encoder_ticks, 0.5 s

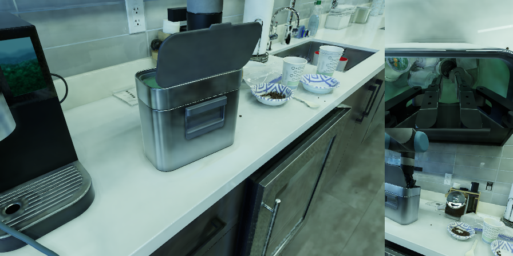R joints -169 -69 84 -104 -90 4, 591 254 176, 0 0 -100, 12 -99 0, 20. Camera 98 535 405, 75 -38 -54, -46 -89 0
128,1258,2999,864,1023,2098,20

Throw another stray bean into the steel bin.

107,1243,2867,1011,1022,2077,20
